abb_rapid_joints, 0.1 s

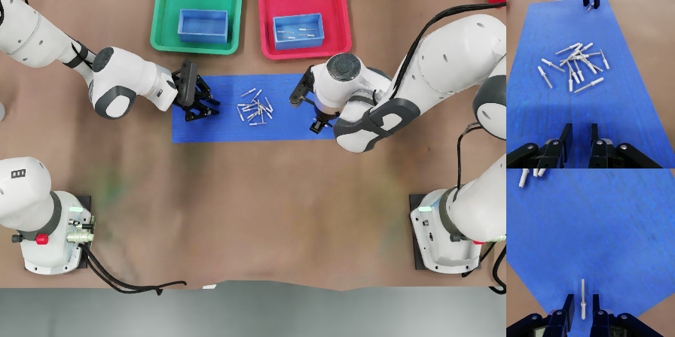R joints 30 15 17 -151 -15 164 3, 270 -204 17, 0 -1 -100, 85 -52 0, 24. L joints 16 51 -42 -144 46 196 40, 313 104 17, -7 -69 -72, -99 11 0, 24. Camera -158 -23 1257, 23 1 -97, 0 -100 -1
T_ROB_R: MoveAbsJ [29.9,14.9,16.6,-150.9,-14.9,164.5,2.6], vmax, fine, tool0;
T_ROB_R: g_MoveTo 23.8;
T_ROB_L: MoveAbsJ [15.9,51.0,-42.2,-143.8,46.1,196.1,39.7], vmax, fine, tool0;
T_ROB_L: g_MoveTo 24.0;

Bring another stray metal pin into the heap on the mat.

T_ROB_R: MoveAbsJ [30.0,15.0,16.5,-151.0,-15.0,164.6,2.6], vmax, fine, tool0;
T_ROB_R: g_MoveTo 0.0;
T_ROB_L: MoveAbsJ [15.8,51.4,-42.1,-143.4,46.0,195.8,39.6], vmax, fine, tool0;
T_ROB_L: g_MoveTo 24.3;
